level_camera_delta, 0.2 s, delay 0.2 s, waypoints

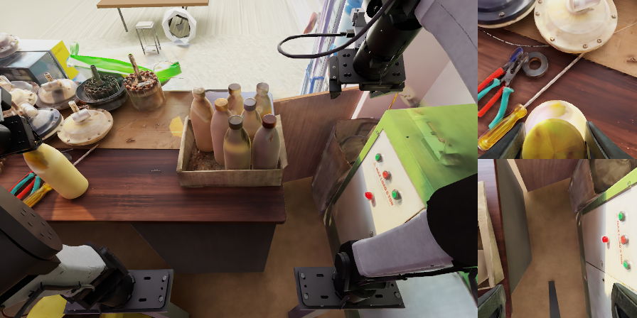R 225 291 402, 11 91 41, 99 -7 -10, 73. L -472 373 350, -23 76 60, 93 0 37, 41. Camera 568, -1 78 62, 100 2 0

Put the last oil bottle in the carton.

R500500500500500500501 L527444503499500499459
